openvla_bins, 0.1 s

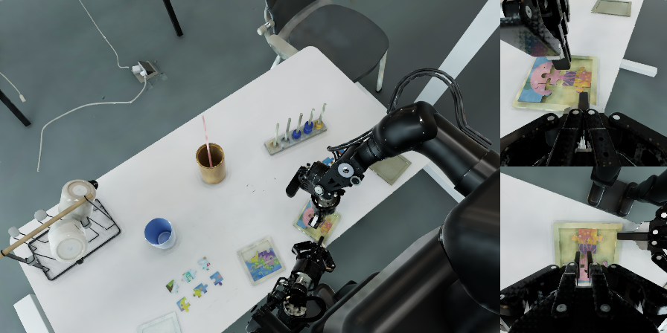R 210 148 1102, 9 44 89, -55 77 -33, 12. L 205 217 1085, 42 -50 76, 87 44 -19, 0. Camera 1108, 0 -40 -92

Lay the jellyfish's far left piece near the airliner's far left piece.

125 131 129 127 128 126 33 128 128 128 128 128 128 0
